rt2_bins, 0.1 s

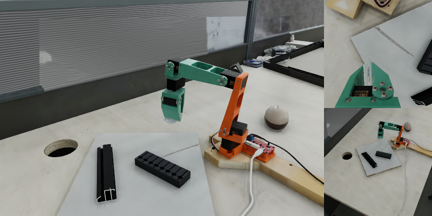R 137 -37 77, 6 -4 -100, 17 98 -3, 1. Camera 26 490 348, 22 -88 -41, -97 -24 -1

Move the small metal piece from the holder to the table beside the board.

0 133 113 120 131 134 105 255
